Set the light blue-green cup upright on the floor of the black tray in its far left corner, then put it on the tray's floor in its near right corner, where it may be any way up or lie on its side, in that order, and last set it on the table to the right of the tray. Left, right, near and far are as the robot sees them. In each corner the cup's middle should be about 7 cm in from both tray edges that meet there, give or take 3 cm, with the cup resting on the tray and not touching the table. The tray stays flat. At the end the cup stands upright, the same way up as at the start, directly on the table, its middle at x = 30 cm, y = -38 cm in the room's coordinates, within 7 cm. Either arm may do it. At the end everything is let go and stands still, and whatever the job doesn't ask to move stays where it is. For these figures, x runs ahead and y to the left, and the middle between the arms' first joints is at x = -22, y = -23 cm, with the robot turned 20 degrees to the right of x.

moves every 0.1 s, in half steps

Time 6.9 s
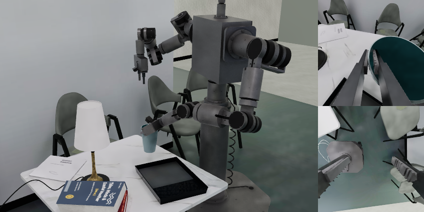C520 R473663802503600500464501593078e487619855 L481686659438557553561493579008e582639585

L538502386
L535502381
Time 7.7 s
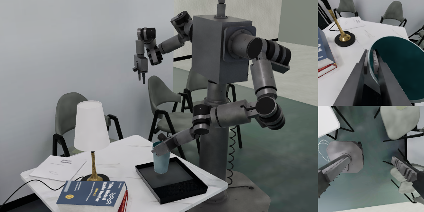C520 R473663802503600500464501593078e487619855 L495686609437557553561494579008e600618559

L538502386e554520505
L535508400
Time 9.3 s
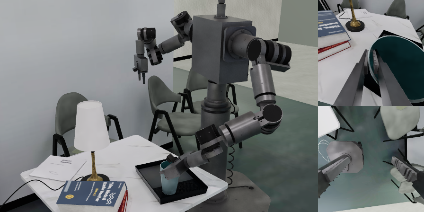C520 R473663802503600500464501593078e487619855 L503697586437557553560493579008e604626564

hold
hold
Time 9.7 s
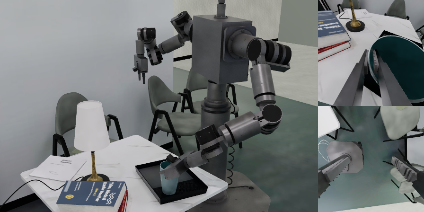C520 R473663802503600500464501593078e487619855 L503697585437557553560492579008e604626565

L500500500500500500533
L500500500500500500518
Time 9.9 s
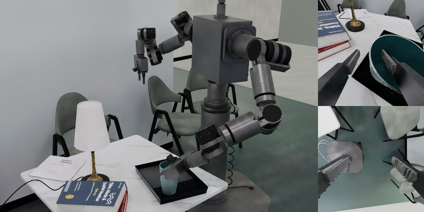C520 R473663802503600500464501593078e487619855 L503697585437557553560493579041e604626565

hold
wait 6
L496498505
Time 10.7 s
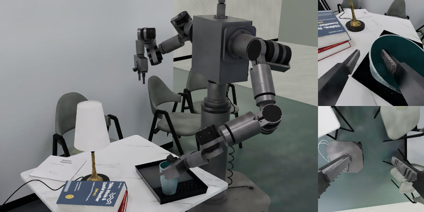C520 R473663802503600500464501593078e487619855 L503697586437557553560493579041e604626565

L492498510
L495498507500500500460
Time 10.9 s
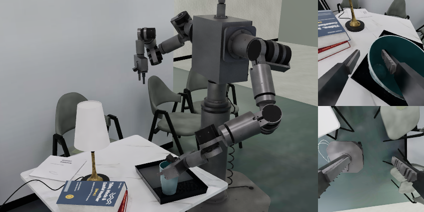C520 R473663802503600500464501593078e487619855 L503697586438557553560493579041e603626565

L499500502500500500460
L500500500500500500481
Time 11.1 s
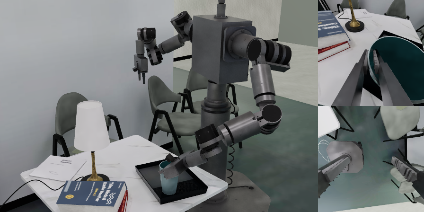C520 R473663802503600500464501593078e487619855 L502697587437557553560493579009e603626565

L500500500500500500492
L500500500500500500492
L500500500500500500492
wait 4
L499482504
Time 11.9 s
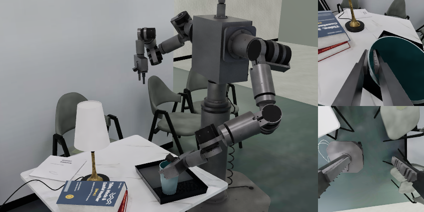C520 R473663802503600500464501593078e487619855 L502697587437557553560493579009e603626565

L500464506
L503462537
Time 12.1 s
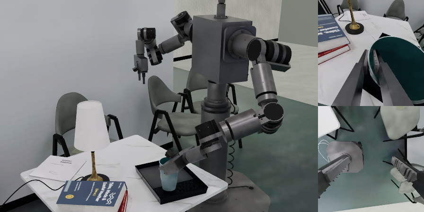C520 R473663802503600500464501593078e487619855 L502692589437557553560493579009e605623562

L507468569
L510486595
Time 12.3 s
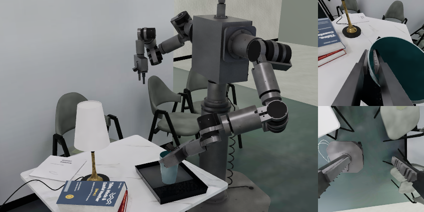C520 R473663802503600500464501593078e487619855 L502689598437557553560492579009e607621560

L509496608
L512500613
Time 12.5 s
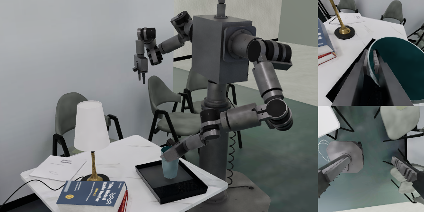C520 R473663802503600500464501593078e487619855 L504690610438558553560491580009e607619559

L509498610e489506502
L505504598e515560535
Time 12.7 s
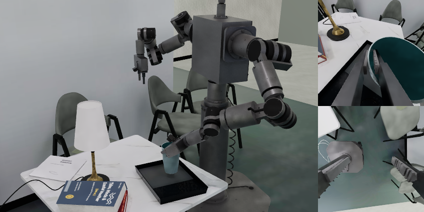C520 R473663802503600500464501593078e487619855 L505690619438558553560491580009e606620560

L506516600e528596562
L506528570e520578554
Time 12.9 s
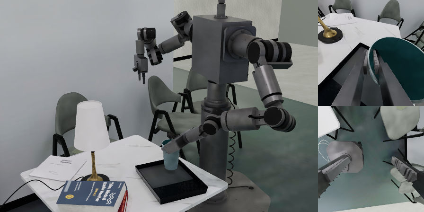C520 R473663802503600500464501593078e487619855 L505692629438557554561492579009e608629565

L505536532
L500528511
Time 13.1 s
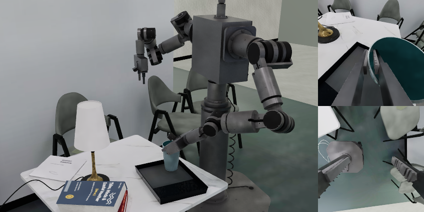C520 R473663802503600500464501593078e487619855 L506695632438557553561492579009e609632568

L500520504
L500510500
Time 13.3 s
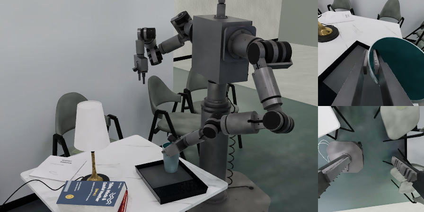C520 R473663802503600500464501593078e487619855 L506697632438557553561493579009e609633569

hold
hold
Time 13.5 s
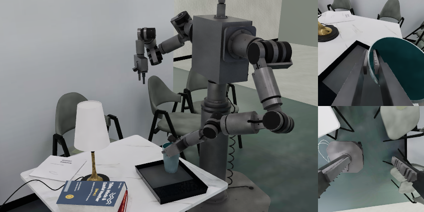C520 R473663802503600500464501593078e487619855 L506697632438557553561493579009e609633569

hold
L500500500500500500532
L500500500500500500532
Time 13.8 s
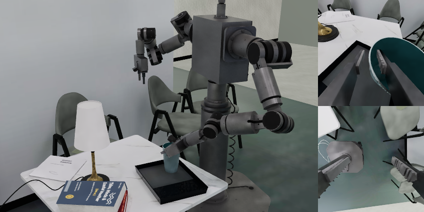C520 R473663802503600500464501593078e487619855 L506697632438557553561493579023e609633569

L500500500500500500518
hold
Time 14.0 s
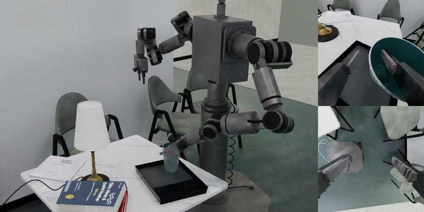C520 R473663802503600500464501593078e487619855 L506697632438557553561493579041e609633569

hold
hold
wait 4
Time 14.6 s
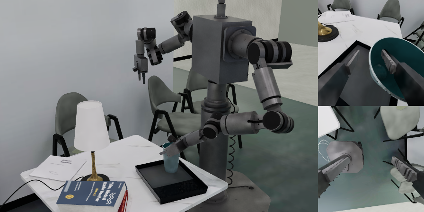C520 R473663802503600500464501593078e487619855 L506697632438557553561493579041e609633569

L500500500500500500460
L500500500500500500460
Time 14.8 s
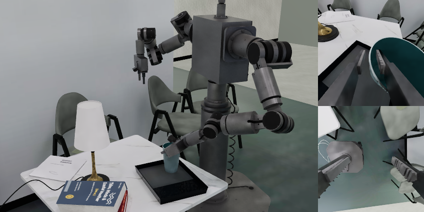C520 R473663802503600500464501593078e487619855 L506697632438557553561493579020e609633569

L500500500500500500480
L500500500500500500492
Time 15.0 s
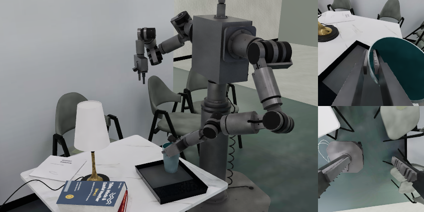C520 R473663802503600500464501593078e487619855 L506697632438557553561493579009e609633569

L499500502500500500492
L500500500500500500492
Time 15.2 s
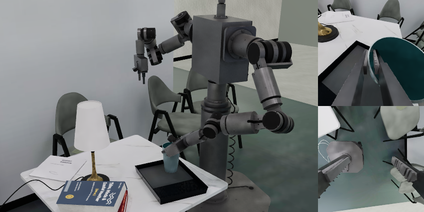C520 R473663802503600500464501593078e487619855 L505697632438557553561492579009e609633569

hold
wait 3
L497480501
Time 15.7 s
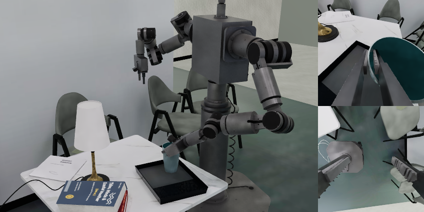C520 R473663802503600500464501593078e487619855 L506696632438557553561492579009e609633569

L497460503
L471452515500496500492
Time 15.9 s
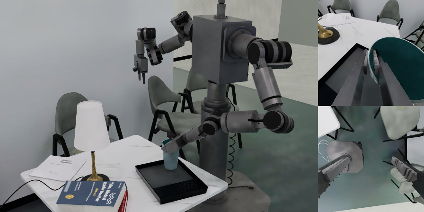C520 R473663802503600500464501593078e487619855 L504692633438557553560492579009e608634569

L443450528
L415468545499496502492
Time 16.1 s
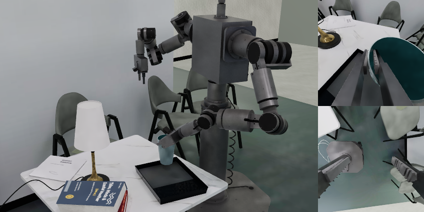C520 R473663802503600500464501593078e487619855 L500688635437558552559492580009e606636572

L399488554499494502492
L395494559500494500492
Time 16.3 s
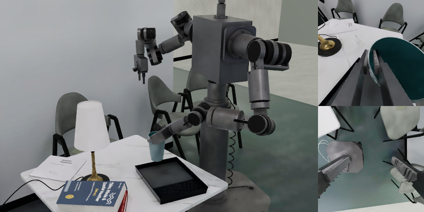C520 R473663802503600500464501593078e487619855 L486687642435557550557493582009e595641581

L393494559500494500492
L391494558502494501492
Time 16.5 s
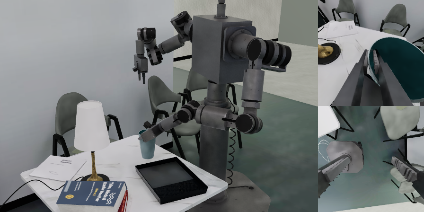C520 R473663802503600500464501593078e487619855 L475687648434558549555492583009e585643589

L393494559502496501492
L393496559499496502492
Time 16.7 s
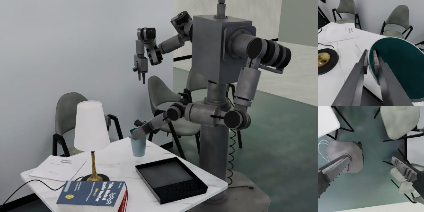C520 R473663802503600500464501593078e487619855 L464687654434558547553492584009e574641597

L393498559499494502492
L414524549
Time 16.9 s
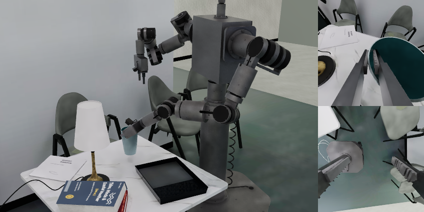C520 R473663802503600500464501593078e487619855 L453689660433558546552493585009e565638605

L435548538502496501492
L465552519e460478551
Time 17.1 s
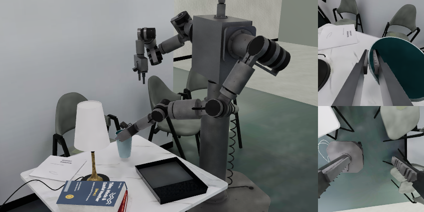C520 R473663802503600500464501593078e487619855 L448694662432558545551493586009e559635612

L488542510502496501493
L497532501
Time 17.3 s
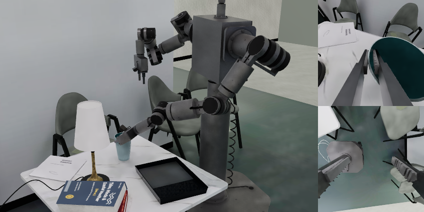C520 R473663802503600500464501593078e487619855 L447699663431558544550493586009e557634615

L499520504
L497510501
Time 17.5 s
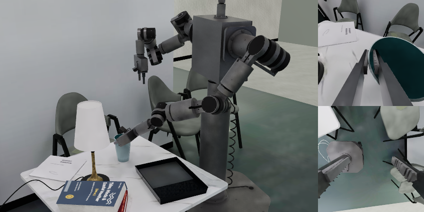C520 R473663802503600500464501593078e487619855 L446700663431557544549493587009e556633616

hold
hold
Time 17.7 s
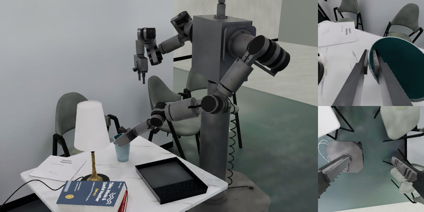C520 R473663802503600500464501593078e487619855 L446700663431557544549492587009e556633616

hold
hold
L500500500500500500533
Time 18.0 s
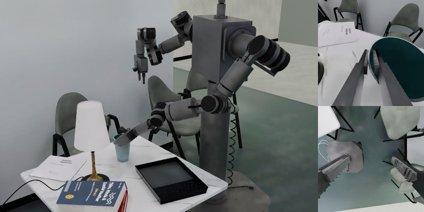C520 R473663802503600500464501593078e487619855 L446700663431557544549492587009e556633616

L501500498500500500533
L500500500500500500518
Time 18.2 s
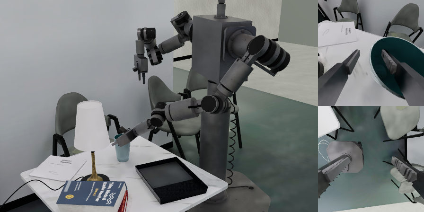C520 R473663802503600500464501593078e487619855 L446700663431557544549492587041e556633616

hold
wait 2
L514486492
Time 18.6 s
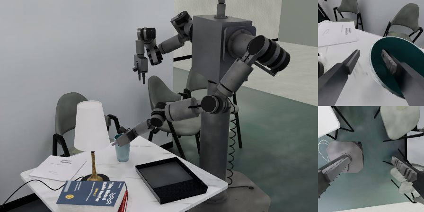C520 R473663802503600500464501593078e487619855 L446699663431557544549492587041e557634615

L527472484
L547458470
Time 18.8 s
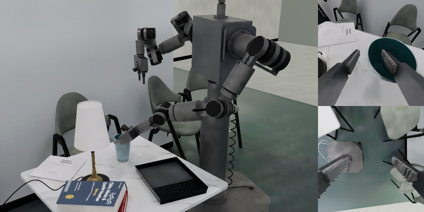C520 R473663802503600500464501593078e487619855 L450696661431557545550492586041e562638611

L560440465
L563442461
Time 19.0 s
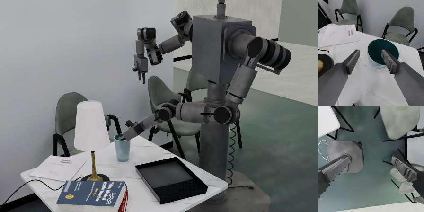C520 R473663802503600500464501593078e487619855 L455690659431557545550492586041e568641606

L561444463
L545458472
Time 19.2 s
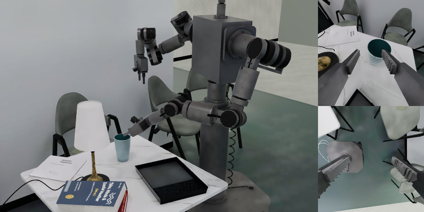C520 R473663802503600500464501593078e487619855 L462683655431557545550492586041e575644600

L530472481
L514486490
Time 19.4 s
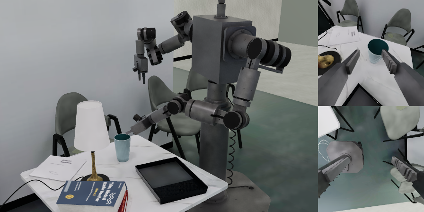C520 R473663802503600500464501593078e487619855 L465680653431557545550492586041e577644598

L503498497
hold
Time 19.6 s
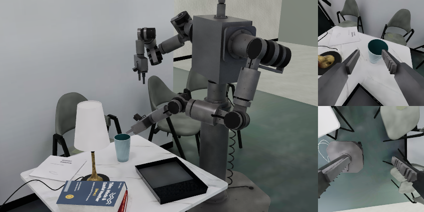C520 R473663802503600500464501593078e487619855 L465680653431557545550493586041e577644598

hold
hold
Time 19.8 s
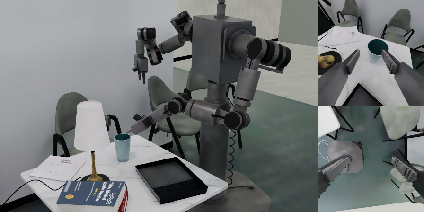C520 R473663802503600500464501593078e487619855 L465680653431557545550493586041e577644598

hold
hold
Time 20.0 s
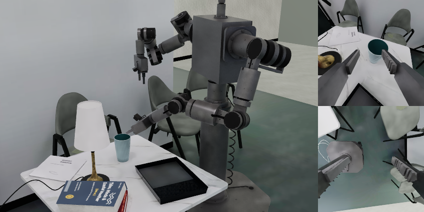C520 R473663802503600500464501593078e487619855 L465680653431557545550492586041e577644598

hold
hold
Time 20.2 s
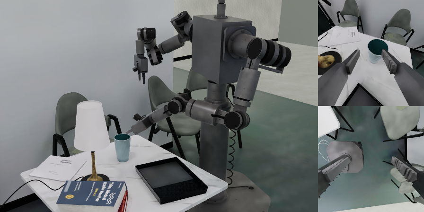C520 R473663802503600500464501593078e487619855 L465680653431557545550492586041e577644598

hold
hold
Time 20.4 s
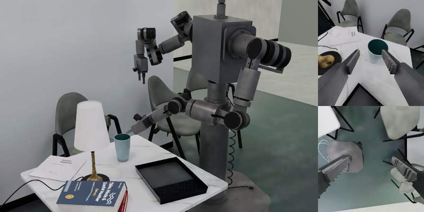C520 R473663802503600500464501593078e487619855 L465680653431557545550492586041e577644598

hold
hold
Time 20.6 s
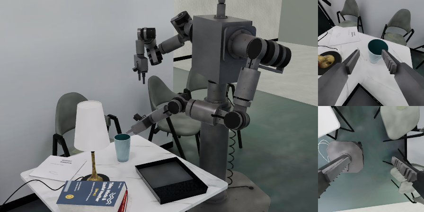C520 R473663802503600500464501593078e487619855 L465680653431557545550492586041e577644598

done
